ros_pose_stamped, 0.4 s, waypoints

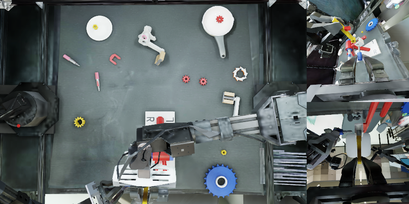R -252 26 249, -80 2 -60, -3 -100 2, 12. L -233 88 162, 33 -87 -36, -71 2 -70, 15. Camera -21 -3 832, 6 1 -100, 0 -100 -1
right_pose: {position: {x: -0.2519, y: 0.0261, z: 0.2491}, orientation: {x: -0.894, y: 0.018, z: 0.447, w: 0.000}}
right_gripper: {position: 0.0115}
left_pose: {position: {x: -0.2326, y: 0.0885, z: 0.1620}, orientation: {x: 0.425, y: -0.708, z: 0.555, w: 0.098}}
left_gripper: {position: 0.0147}

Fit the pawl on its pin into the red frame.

right_pose: {position: {x: -0.2546, y: 0.0232, z: 0.2476}, orientation: {x: -0.893, y: 0.012, z: 0.451, w: -0.006}}
right_gripper: {position: 0.0000}
left_pose: {position: {x: -0.2317, y: 0.0882, z: 0.1617}, orientation: {x: 0.426, y: -0.708, z: 0.554, w: 0.100}}
left_gripper: {position: 0.0000}
